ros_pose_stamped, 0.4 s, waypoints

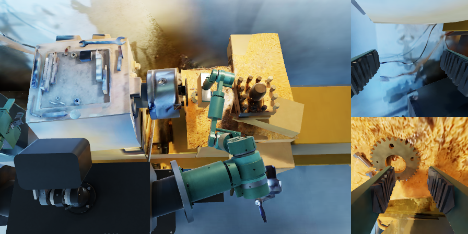R 470 -368 10, 6 13 -99, -100 2 -5, 41. L 356 463 224, 93 -2 -38, -38 2 -93, 80. Camera -82 -213 1308, 33 -2 -94, -3 -100 1
right_pose: {position: {x: 0.4696, y: -0.3678, z: 0.0097}, orientation: {x: -0.698, y: 0.713, z: 0.025, w: 0.064}}
right_gripper: {position: 0.0411}
left_pose: {position: {x: 0.3562, y: 0.4627, z: 0.2235}, orientation: {x: -0.576, y: 0.598, z: -0.396, w: 0.393}}
left_gripper: {position: 0.0800}

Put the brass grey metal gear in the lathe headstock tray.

right_pose: {position: {x: 0.4678, y: -0.3633, z: -0.0142}, orientation: {x: -0.695, y: 0.716, z: 0.031, w: 0.059}}
right_gripper: {position: 0.0405}
left_pose: {position: {x: 0.3559, y: 0.4628, z: 0.2234}, orientation: {x: -0.575, y: 0.598, z: -0.395, w: 0.394}}
